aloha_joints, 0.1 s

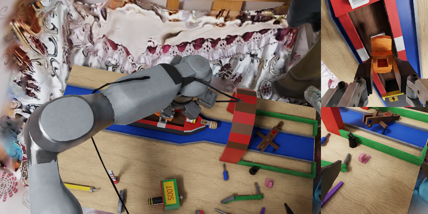R joints -114 79 73 134 19 -29 -42, 301 -326 233, 79 23 -57, 27 -96 -1, 100. L joints -39 -82 90 -70 -19 32 71, 563 59 211, 10 23 -97, -91 42 0, 26. Camera 106 59 1290, 40 1 -92, 3 -100 0
[-0.673, -1.423, 1.576, -1.215, -0.333, 0.555, 1.245, 0.26, -1.992, 1.370, 1.279, 2.342, 0.333, -0.512, -0.736, 1.00]

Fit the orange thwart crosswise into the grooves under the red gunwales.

[-0.671, -1.424, 1.578, -1.209, -0.332, 0.554, 1.245, 0.00, -1.992, 1.370, 1.279, 2.342, 0.333, -0.512, -0.736, 1.00]
